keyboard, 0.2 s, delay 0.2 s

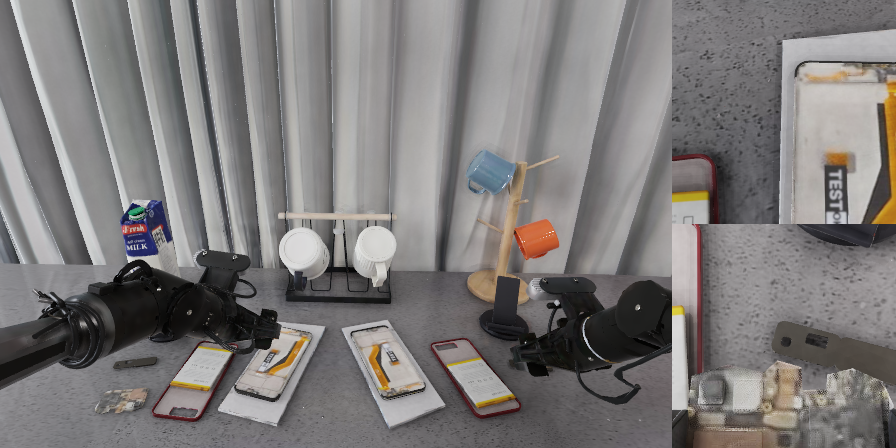R 307 405 454, -9 78 62, 99 0 14, 66. L -147 382 495, 15 70 70, 97 1 -23, 88. Camera 476, 0 39 92, 100 0 0

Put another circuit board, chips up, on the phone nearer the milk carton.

R> a22 r4 w13 q1 x5 L> a25 f4 s7 k1 q2
